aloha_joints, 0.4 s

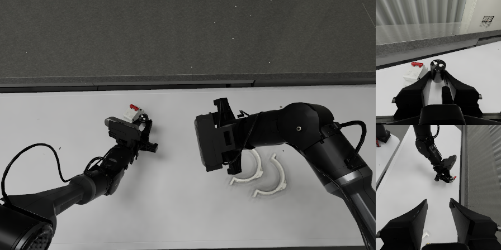R joints 21 94 -84 36 62 -97, 327 -35 242, 21 59 -78, 90 19 39, 46. L joints -21 112 -42 3 -46 -3, 444 135 65, 88 -31 -35, -34 -94 -2, 27. Camera 143 -10 726, 41 2 -91, 1 -100 -2
[-0.359, 1.946, -0.733, 0.045, -0.809, -0.052, 0.27, 0.364, 1.640, -1.465, 0.620, 1.086, -1.697, 0.46]

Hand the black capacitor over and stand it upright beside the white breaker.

[-0.368, 2.036, -0.765, -0.019, -0.838, -0.055, 0.00, 0.360, 1.652, -1.473, 0.617, 1.096, -1.690, 0.46]
